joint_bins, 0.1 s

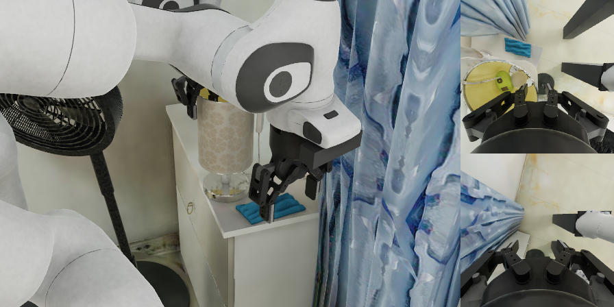R joints 0 -40 0 -154 0 113 45, 328 -230 306, -1 0 -100, -100 0 1, 85. L joints -3 -12 -3 -140 -1 127 41, 452 177 251, 0 0 -100, -100 4 0, 42. Camera -146 -691 848, 51 65 -56, 79 -61 0

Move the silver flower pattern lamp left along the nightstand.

128 128 128 128 128 128 128 255 128 128 128 128 128 128 128 126
